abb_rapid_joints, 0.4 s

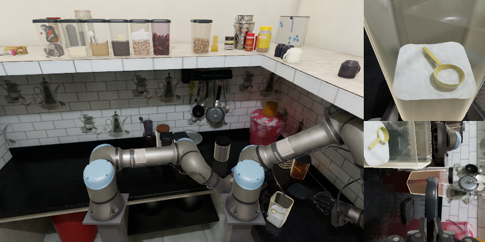R joints -23 -42 104 -83 -56 103, 128 -723 193, 81 51 -28, 25 13 96, 12. L joints 15 4 42 -172 -139 47, 158 -554 27, -65 -56 -52, -66 75 0, 84. Camera -644 -30 1058, 88 0 -47, 0 -100 0
T_ROB_R: MoveAbsJ [-23.2,-41.8,103.8,-83.1,-56.0,103.1], vmax, fine, tool0;
T_ROB_R: g_MoveTo 11.9;
T_ROB_L: MoveAbsJ [14.9,4.5,42.3,-172.2,-138.6,46.7], vmax, fine, tool0;
T_ROB_L: g_MoveTo 83.8;

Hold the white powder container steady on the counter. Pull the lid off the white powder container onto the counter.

T_ROB_R: MoveAbsJ [-29.8,-35.7,111.3,-106.5,-50.7,110.9], vmax, fine, tool0;
T_ROB_R: g_MoveTo 0.0;
T_ROB_L: g_MoveTo 73.0;
